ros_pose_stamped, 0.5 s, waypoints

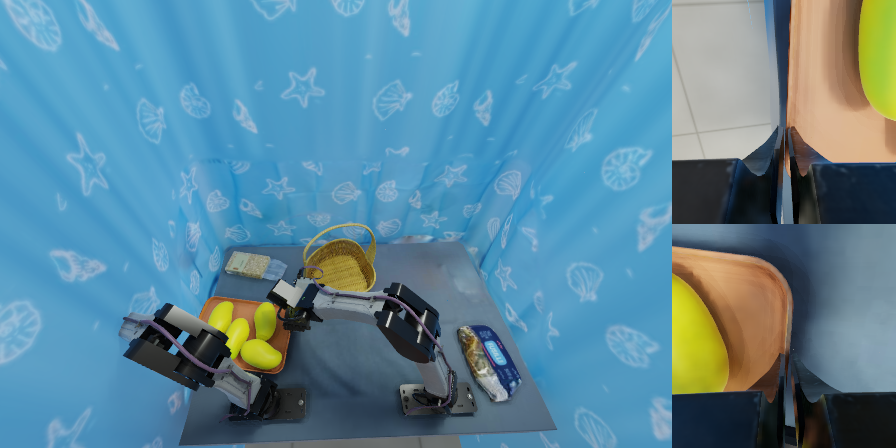R 198 180 48, 30 28 -91, -5 -95 -30, 4. L 154 482 75, 43 -17 -89, -3 -98 17, 4. Camera -122 57 893, 66 -2 -75, -3 -100 1
right_pose: {position: {x: 0.1980, y: 0.1798, z: 0.0480}, orientation: {x: -0.977, y: 0.048, z: -0.146, w: 0.148}}
right_gripper: {position: 0.0045}
left_pose: {position: {x: 0.1536, y: 0.4825, z: 0.0750}, orientation: {x: 0.971, y: 0.003, z: 0.222, w: 0.088}}
left_gripper: {position: 0.0041}

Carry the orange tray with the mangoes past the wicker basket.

right_pose: {position: {x: 0.2030, y: 0.1724, z: 0.0193}, orientation: {x: -0.976, y: 0.042, z: -0.168, w: 0.133}}
right_gripper: {position: 0.0000}
left_pose: {position: {x: 0.1391, y: 0.4636, z: 0.0227}, orientation: {x: 0.971, y: 0.007, z: 0.186, w: 0.149}}
left_gripper: {position: 0.0000}
